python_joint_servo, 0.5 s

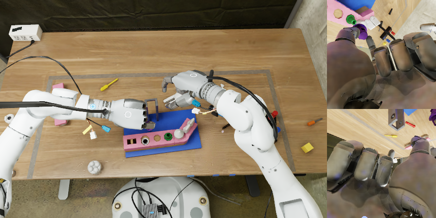R joints -43 -37 -14 -133 -33 -17 59, 499 -37 274, 0 39 -92, -99 -12 -5, 43, tips -67 -138 228, -63 -191 230, -31 -146 129, -10 -149 126, 9 -156 117. L joints 15 53 41 -100 77 -64 28, 440 40 203, 34 -36 -87, -5 -93 36, 16, tips -48 151 216, -48 178 218, -20 149 122, 1 151 118, 20 157 110. Camera 107 0 1036, 42 -2 -91, -6 -100 0
right.servo_j([-0.754, -0.647, -0.238, -2.328, -0.576, -0.298, 1.037])
right.gripper.move(0.043)
right.move_thumb(-0.067, -0.138, 0.228)
right.move_index(-0.063, -0.191, 0.230)
right.move_middle(-0.031, -0.146, 0.129)
right.move_ring(-0.010, -0.149, 0.126)
right.move_little(0.009, -0.156, 0.117)
left.servo_j([0.254, 0.921, 0.711, -1.748, 1.346, -1.118, 0.489])
left.gripper.move(0.016)
left.move_thumb(-0.048, 0.151, 0.216)
left.move_index(-0.048, 0.178, 0.218)
left.move_middle(-0.020, 0.149, 0.122)
left.move_ring(0.001, 0.151, 0.118)
left.move_little(0.020, 0.157, 0.110)

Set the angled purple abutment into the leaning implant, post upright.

right.servo_j([-0.602, -0.775, -0.509, -2.173, -0.720, -0.238, 1.077])
right.gripper.move(0.045)
left.servo_j([0.138, 0.889, 0.969, -1.779, 1.666, -1.125, 0.587])
left.gripper.move(0.000)
